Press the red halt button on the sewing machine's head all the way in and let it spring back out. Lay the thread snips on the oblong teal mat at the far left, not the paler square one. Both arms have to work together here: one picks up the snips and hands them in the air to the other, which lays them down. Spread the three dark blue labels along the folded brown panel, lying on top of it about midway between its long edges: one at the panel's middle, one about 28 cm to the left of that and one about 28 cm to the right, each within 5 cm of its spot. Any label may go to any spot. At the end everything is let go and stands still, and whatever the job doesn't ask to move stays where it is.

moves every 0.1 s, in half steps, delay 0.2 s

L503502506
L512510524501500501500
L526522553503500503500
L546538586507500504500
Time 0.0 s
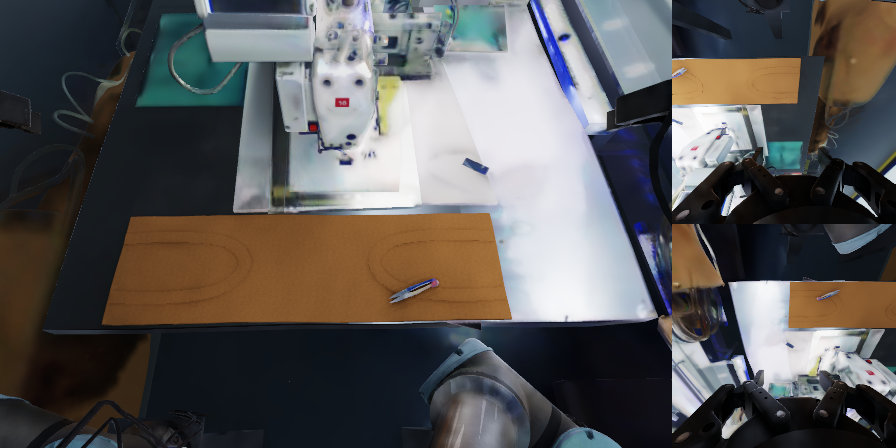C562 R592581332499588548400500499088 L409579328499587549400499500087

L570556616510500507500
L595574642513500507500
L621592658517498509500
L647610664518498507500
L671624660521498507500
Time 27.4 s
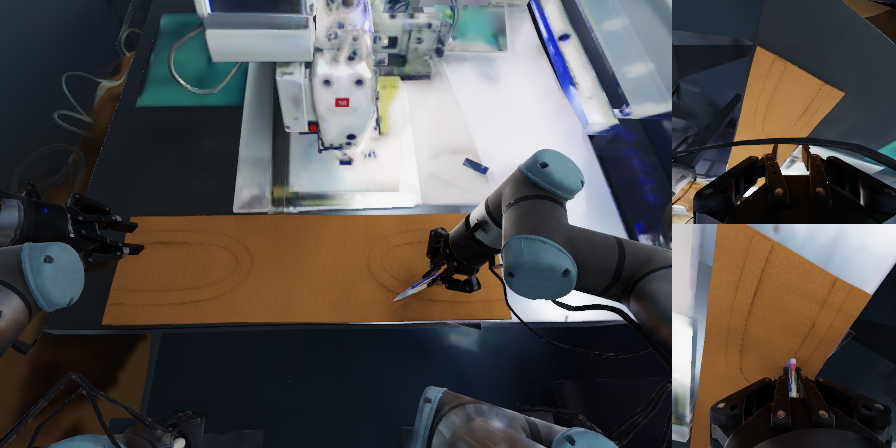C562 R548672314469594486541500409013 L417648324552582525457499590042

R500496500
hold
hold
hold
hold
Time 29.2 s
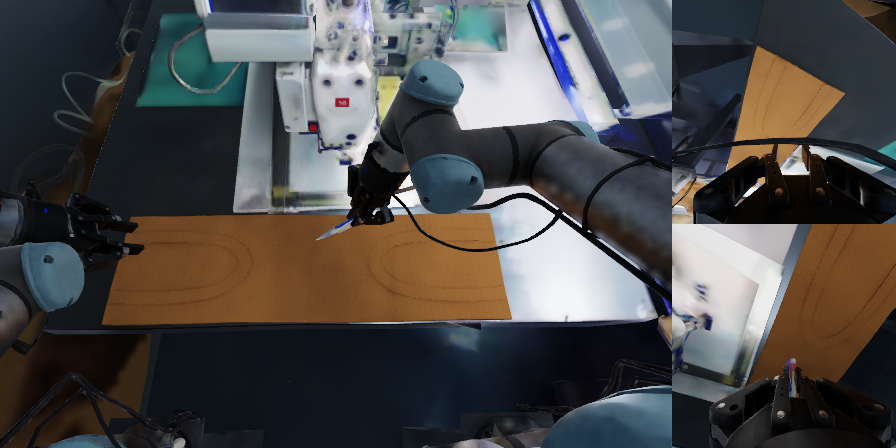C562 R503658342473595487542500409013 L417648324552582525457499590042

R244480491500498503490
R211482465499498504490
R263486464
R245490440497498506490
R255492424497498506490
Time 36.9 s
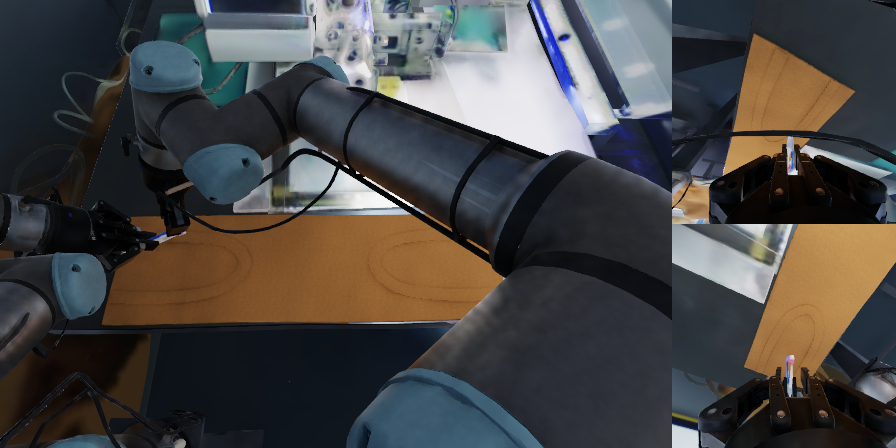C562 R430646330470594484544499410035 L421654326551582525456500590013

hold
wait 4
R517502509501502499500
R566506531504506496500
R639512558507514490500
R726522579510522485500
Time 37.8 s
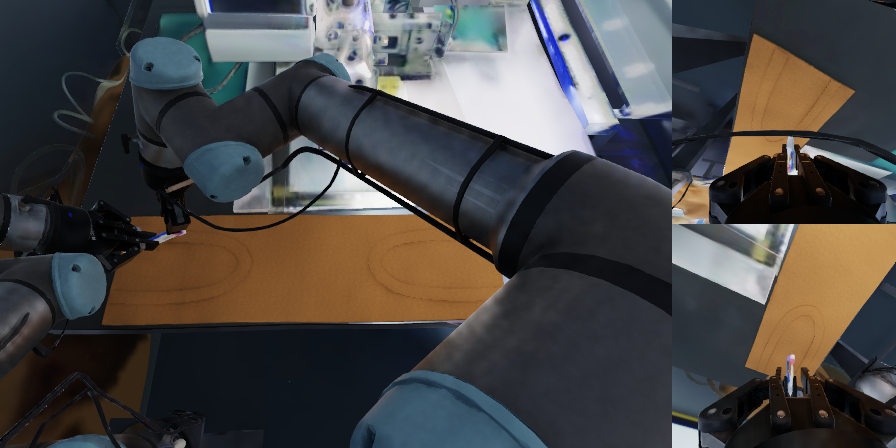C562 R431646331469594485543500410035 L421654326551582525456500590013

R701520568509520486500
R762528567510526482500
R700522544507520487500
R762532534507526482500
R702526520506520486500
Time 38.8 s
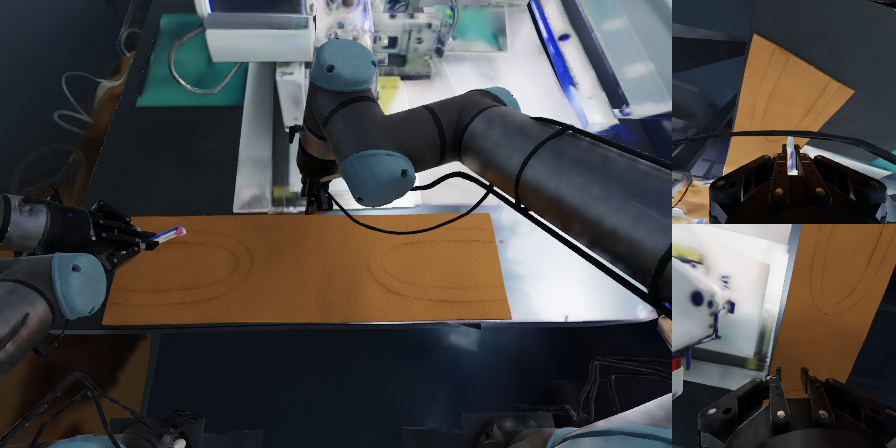C562 R497653344483599499522503402035 L421654326551582525456500590013

R751558420499528476500
R701550429499524482500
R697554413498524480500
R667552411498522483500
R635544421497518486500
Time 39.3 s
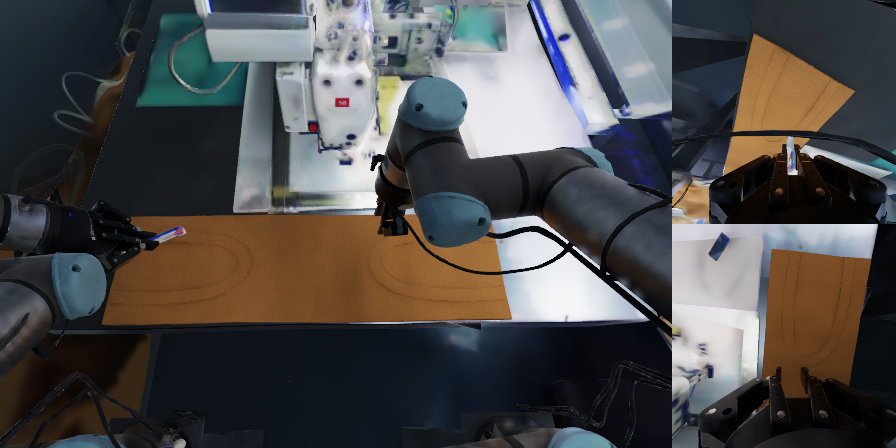C562 R531660336494600501509502400035 L421654326551582525456500590013

R593532441497512489500
R555520461497508494500
R529512478
R514506489
R506504494
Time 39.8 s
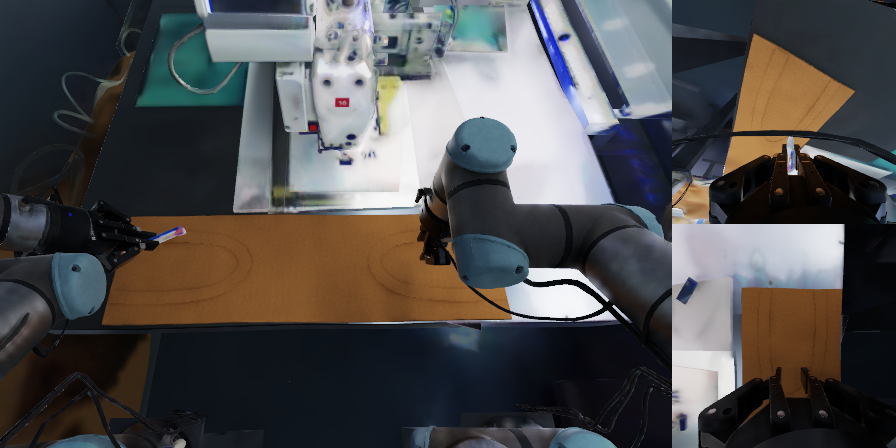C562 R547665327500600500502500400035 L421654326551582525456500590013

R503502497
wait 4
L500498506
L497494523
L493484551
L488474586
L481466621500498500490
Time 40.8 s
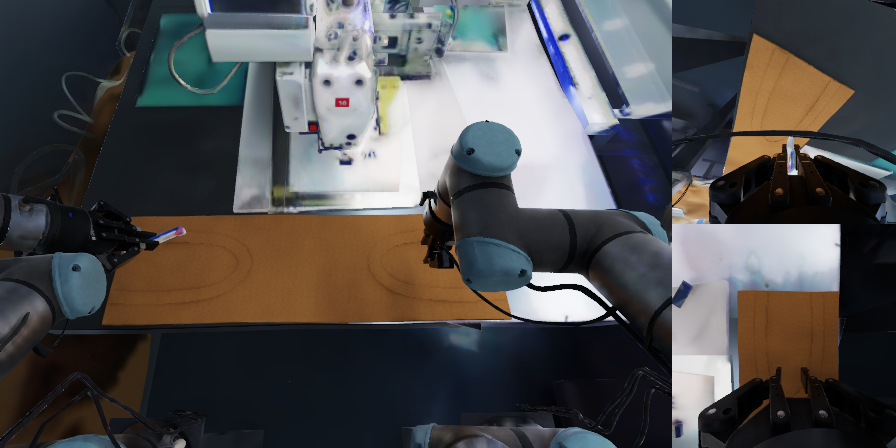C562 R548665326500600500501500400035 L421653327551582525456500590013

L476462657
L468460689500496500490
L462464717
L456470740500494500490
L452482756
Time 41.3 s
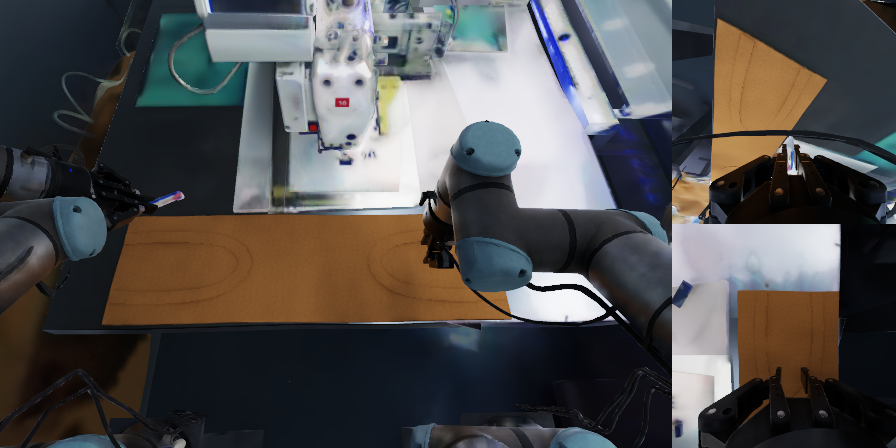C562 R547665326500600500501500400035 L417648348551582525456500590013

L462490700
L459502709
L455514716500496500490
L447528737
L444544751500494500490
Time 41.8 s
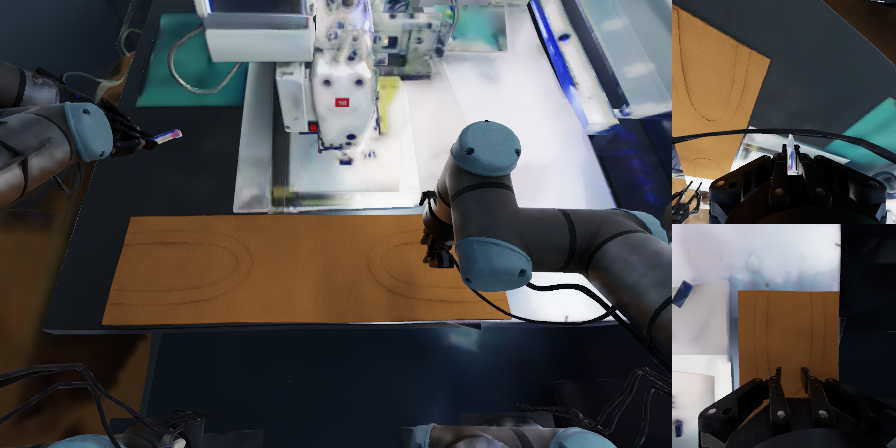C562 R547665326500600500501500400035 L411646382551582526454500589013

L454540694
L454552691
L452564684500494500490
L448578689
L448588686
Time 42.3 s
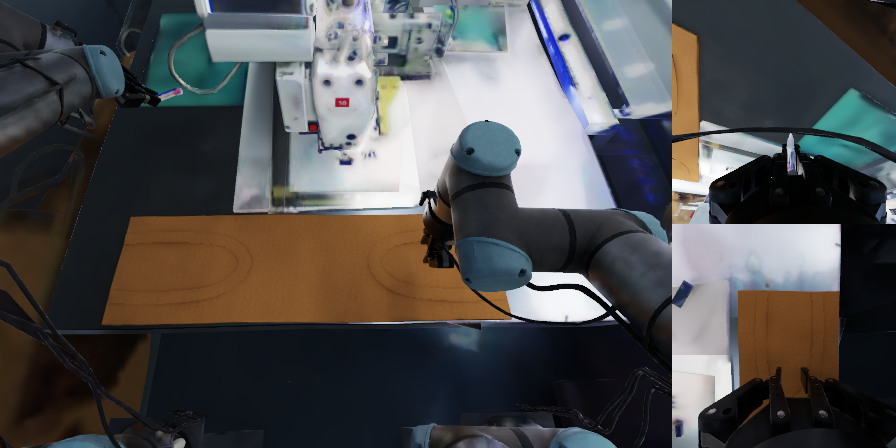C562 R547665326500600500501500400035 L404652414550582528452500588013

L448596674500496500490
L452596655
L458592632500496500490
L464584607
L471570583
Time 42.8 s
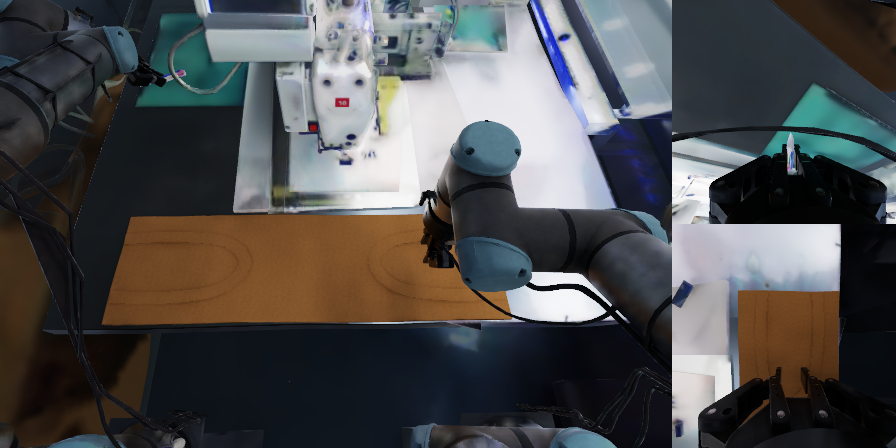C562 R547665326500600500501500400035 L397665440549582529450500587013

L478552558
L485534536
L490520521
L494512511
L496506507
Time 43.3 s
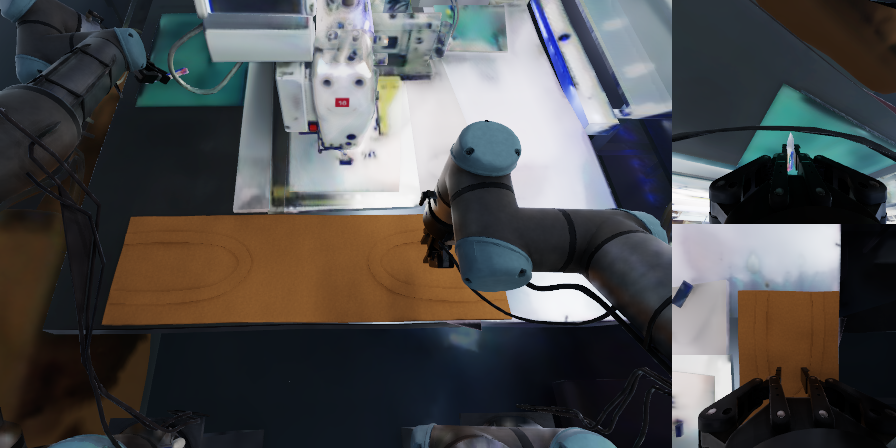C562 R547665326500600500501500400035 L394673450549582529449500586013

L497504503
hold
hold
hold
hold
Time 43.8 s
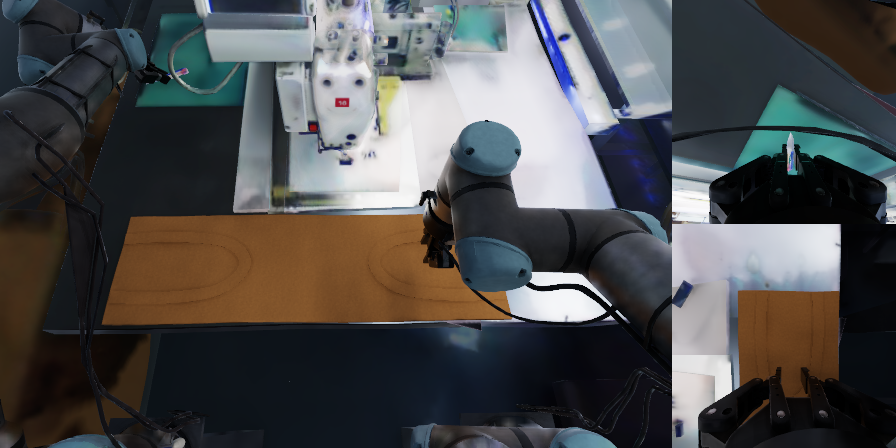C562 R547665326500600500501500400035 L393674451549582529449500586013

L501508499
L501518499
L501526499
L501528499
L500528497
L501526499
L501522499
L501518499
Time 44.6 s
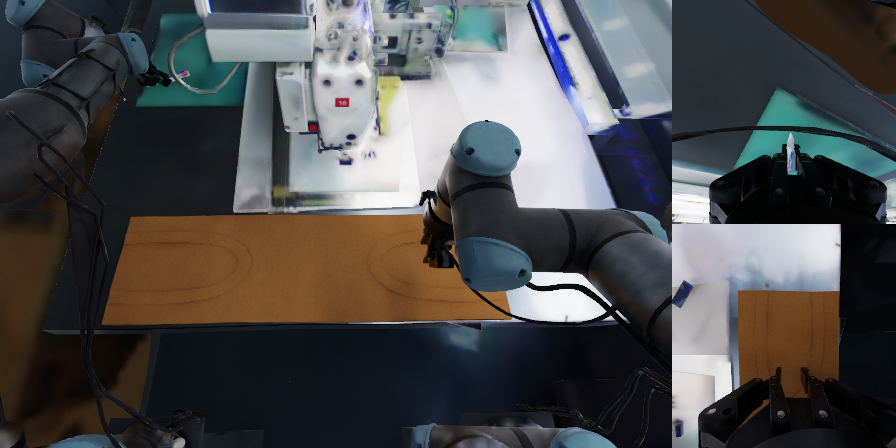C562 R547665326500600500501500400035 L393677451549582529449500586013

L501514499500498500523
L500512497499498499523
L500508497499498499523
L500506497499500499523
L500494497500500500511
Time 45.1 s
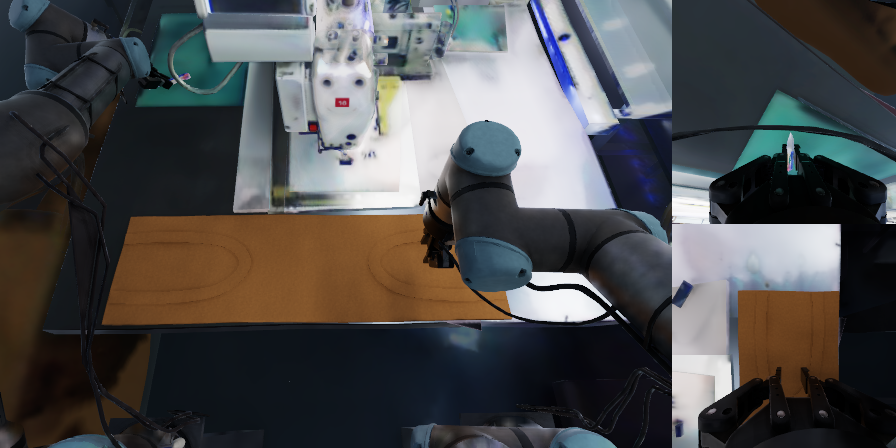C562 R547665326500600500501500400035 L393679451549582530449500586025

L501482499
L501470499
L501458499
L501448499
L503458500
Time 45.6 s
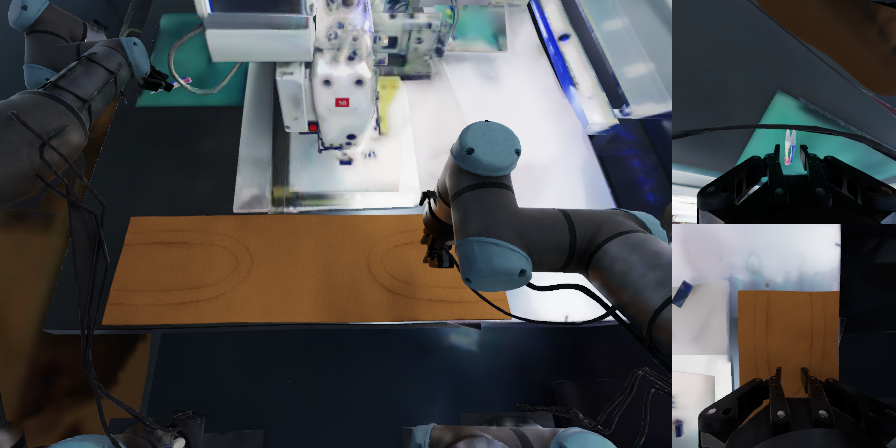C562 R547665326500600500501500400035 L393677451549582529449500586036

L501468501
L501476501
L501482504
L501486504
L501490504
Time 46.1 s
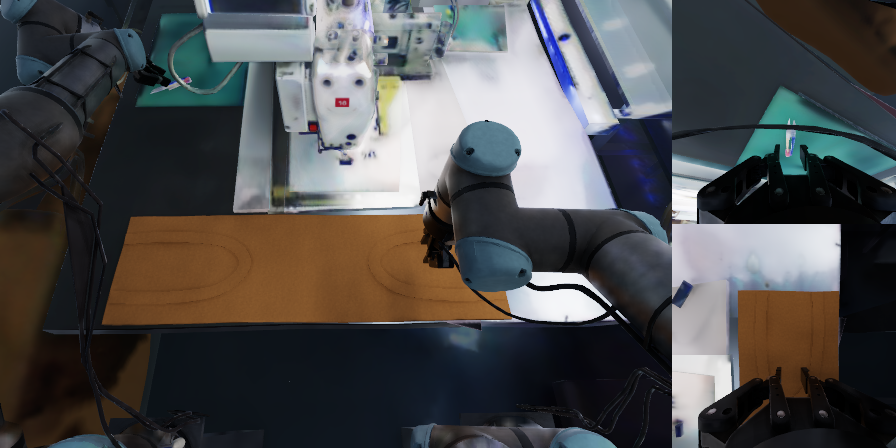C562 R547665326500600500501500400035 L393673451549582529449500586036

L501494501
hold
hold
hold
hold
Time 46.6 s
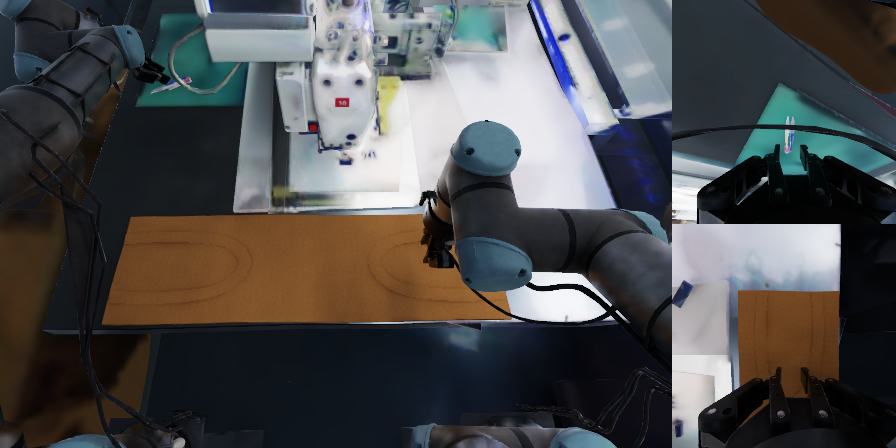C562 R547665326500600500501500400035 L393672451549582530449500586036

hold
hold
L499504499
L499504499
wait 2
L475486483
L416442436497496500500
L344384367497492500500
L355386375500492500500
L316350314500490500500
L361386353500492500500
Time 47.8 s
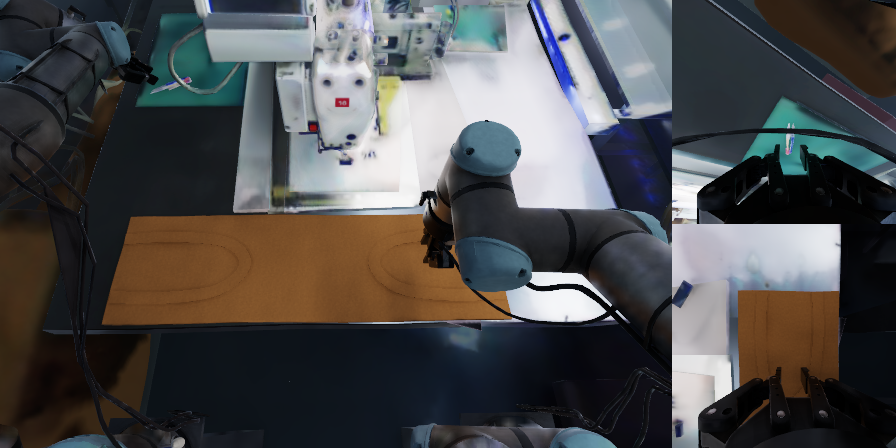C562 R547665326500600500501500400035 L382664442548582530447500585036

L344366303500490500500
L384398348500492500500
L383392321501492499500
L406408341501492499500
L433432378
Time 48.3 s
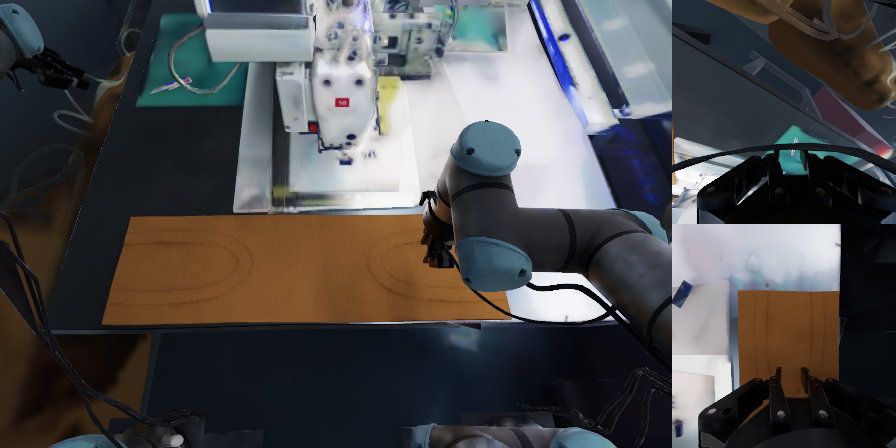C562 R547665326500600500501500400035 L360646417547582532443500582036

L458454419
L477474456
L489486477
L493492490
L497494497
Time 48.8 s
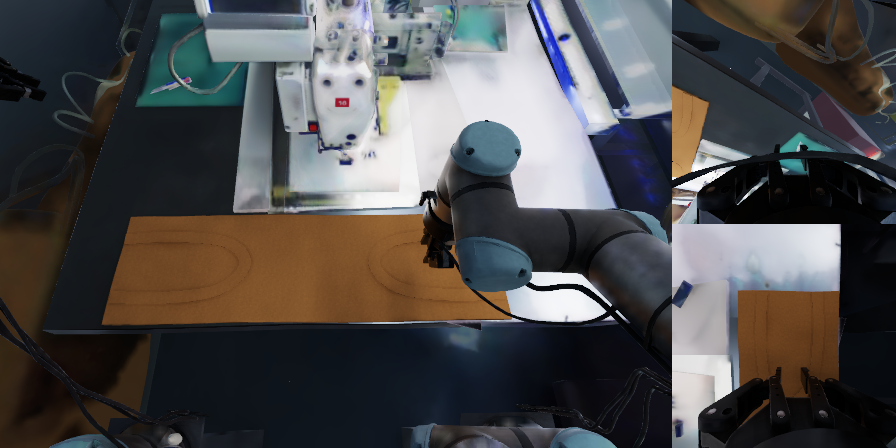C562 R547665326500600500501500400035 L352638403547582533441500581036

L500498500
hold
L501502504
L501502504
L501502504
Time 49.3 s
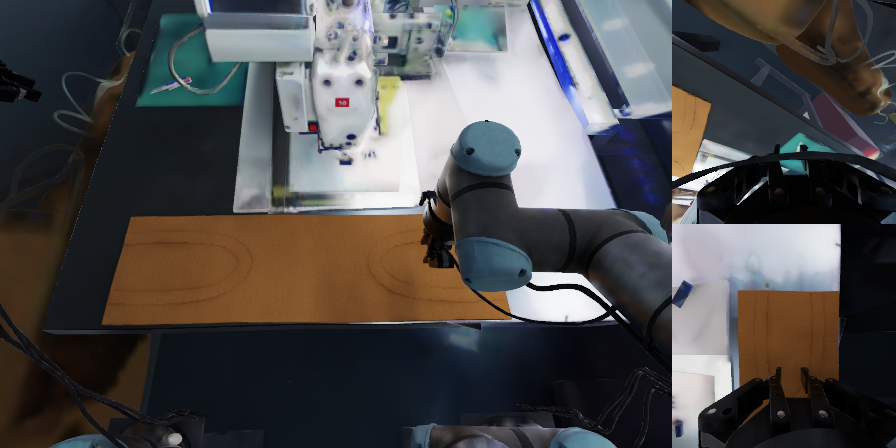C562 R547665326500600500501500400035 L352638402547582534441500581036

L501502504
L501502504
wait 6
R505498517500504500500
R524494566500516500500
R555492635500536500500
R595498708500556500500
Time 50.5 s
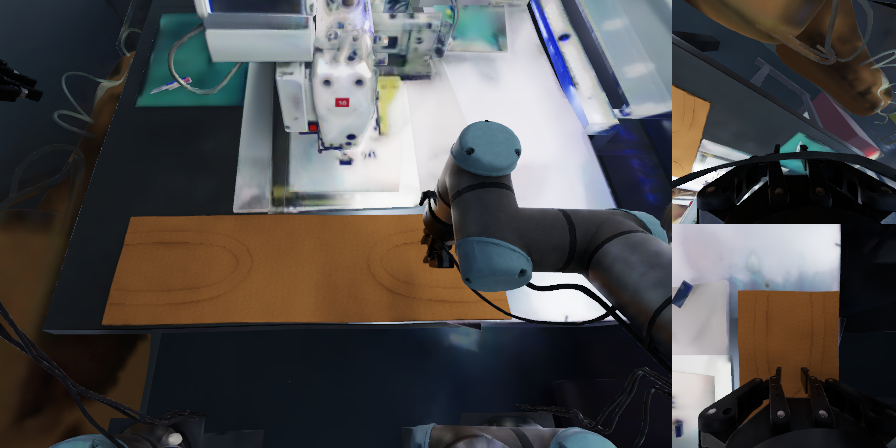C562 R548665327500600500500500400035 L352638402547582534441500581036

R584500683500550500500
R617514720500560500500
R645532738500566500500
R622530693500554500500
R642546699500558500500
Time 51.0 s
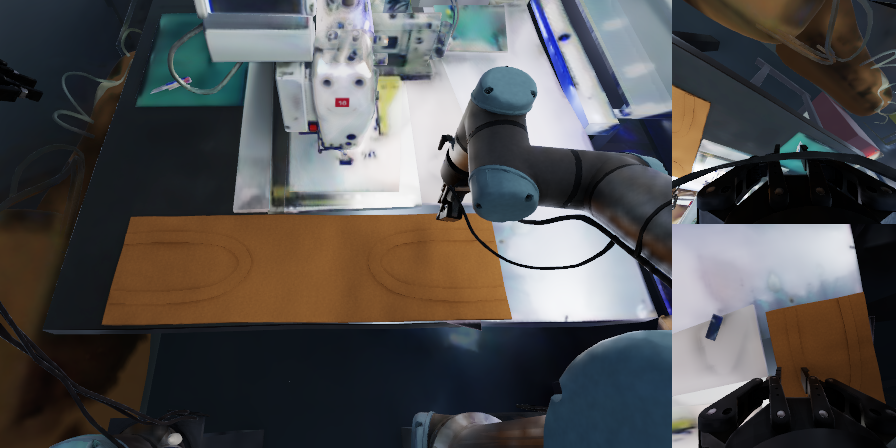C562 R561665355500600500474500403035 L352638402547582534441500581036

R641554678500556500500
R626552648500548500500
R593540605500534500500
R558528563500520500500
R530516535500510500500
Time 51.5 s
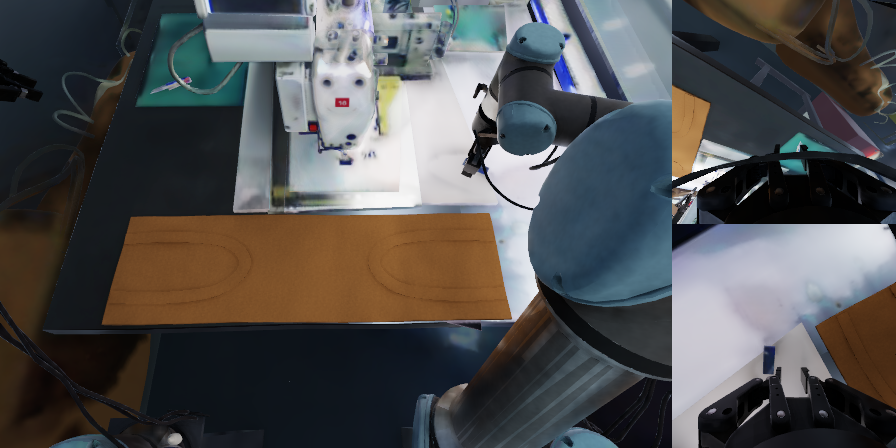C562 R581672382500600500448500414035 L352638402547582534441500581036

R515508516
R508504509
R504504504
hold
hold
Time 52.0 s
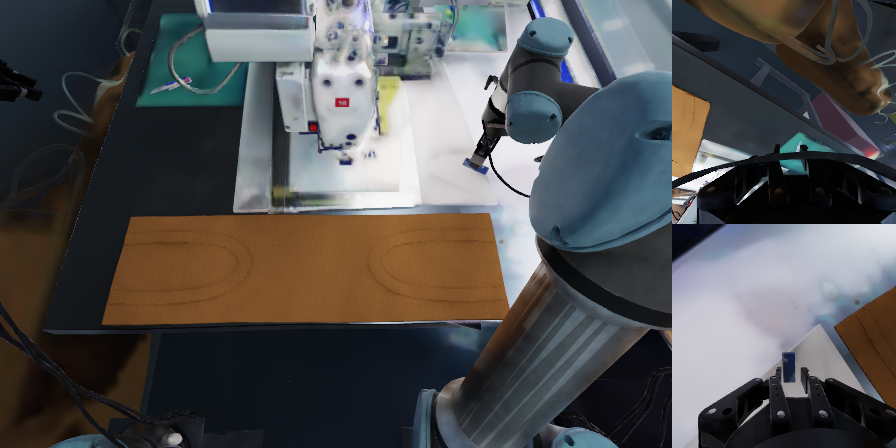C562 R585673386500600500445500417035 L351638402547582534441500581036

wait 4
R500502497500496500500
R503506497500492500500
R504510496500490500500
R504510496500490500500
R503512497500494500500
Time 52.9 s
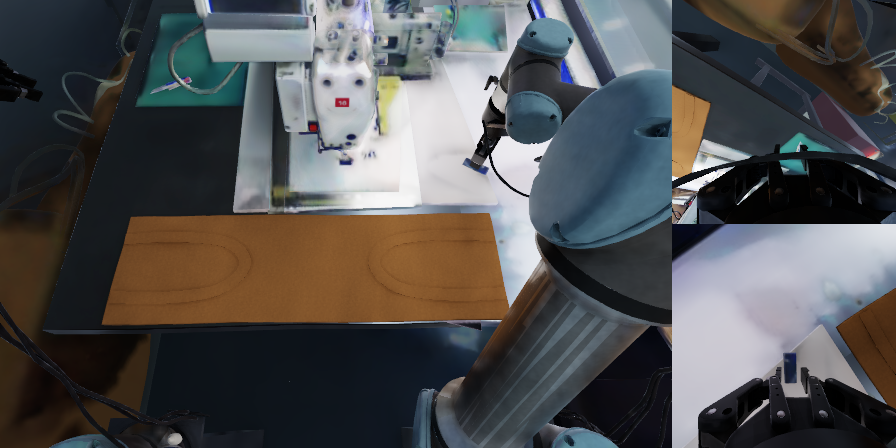C562 R585674386500600500446500416035 L352638402547582534441500581036

R503514497
R501514499
R501514499
R501512499
R500512500
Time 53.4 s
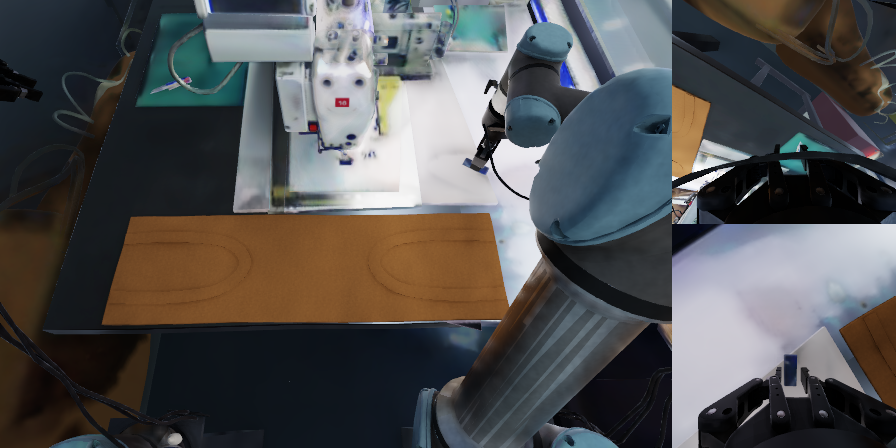C562 R585676386500600500448500414035 L352638402547582534441500581036

R500510500
R500510500
R500510500
R501510499
R500510497
